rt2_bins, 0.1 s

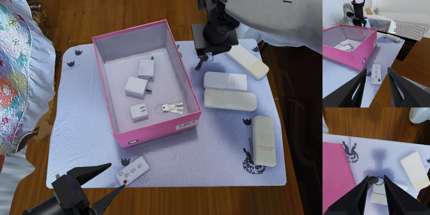R 673 -199 58, 15 1 -99, -2 -100 -1, 37. L 380 72 91, 43 -83 -35, -89 -46 0, 50. Base. Camera 320 -25 551, 39 -5 -92, -16 -99 -1

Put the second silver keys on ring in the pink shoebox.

0 121 131 128 130 121 137 255 128 128 128 128 128 128 108 128 128 128
